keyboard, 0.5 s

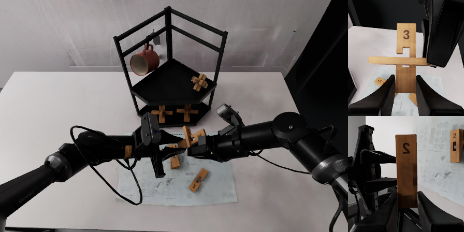R 52 473 212, -78 62 12, 63 77 13, 24. L 10 491 241, 91 37 20, 21 2 -98, 24. Camera 715, -1 82 57, 100 1 0

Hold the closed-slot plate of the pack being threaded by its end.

R> x12 L> d1 f1 s1 x12
